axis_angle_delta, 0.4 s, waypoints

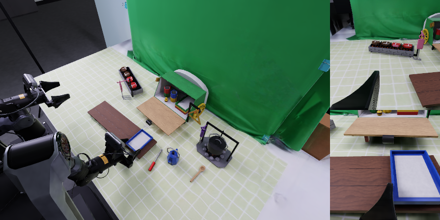R 275 -79 44, 90 10 -42, 11 -99 -1, 69. L 181 297 168, 98 1 -19, 1 -100 -3, 100. Camera 125 -444 698, 45 48 -75, 74 -68 0

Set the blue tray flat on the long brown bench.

right position: 0.0 -0.5 -0.4; rotation: -0.79 -0.59 -0.17 1.0; gripper: 5.9
left position: 0.0 0.0 0.0; rotation: -0.71 -0.71 -0.03 0.1
